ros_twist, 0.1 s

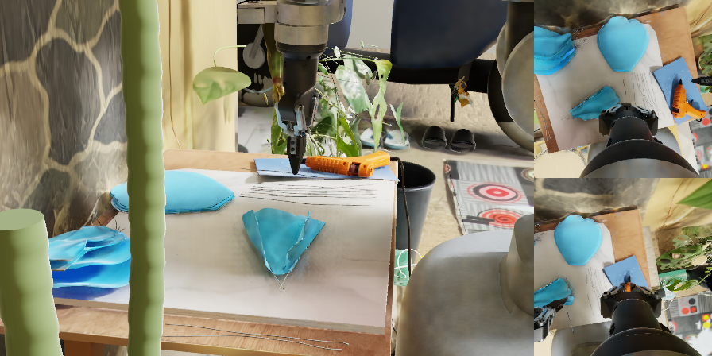R 379 -206 89, 4 0 -100, -10 -100 0, 14. L 343 -4 71, 3 -1 -100, -18 -98 0, 1. Camera 130 1038 439, 22 -91 -34, -97 -24 0

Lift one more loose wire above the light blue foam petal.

right_twist: {linear: {x: 0.000, y: 0.000, z: 0.000}, angular: {x: 0.00, y: 0.00, z: 0.00}}
right_gripper: {position: 0.013}
left_twist: {linear: {x: -0.001, y: -0.002, z: 0.003}, angular: {x: 0.00, y: 0.00, z: 0.00}}
left_gripper: {position: 0.000}
